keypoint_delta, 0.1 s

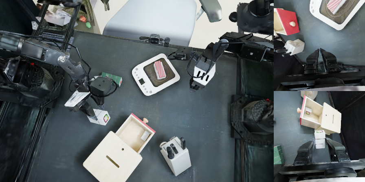R -134 597 102, 35 72 -59, -43 -44 -79, 36. L 212 615 196, -20 92 -34, 48 39 79, 0. Camera 745, 0 96 30, 100 0 0

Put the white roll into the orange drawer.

R485526510477491470497486492 L500500500500500500500500500
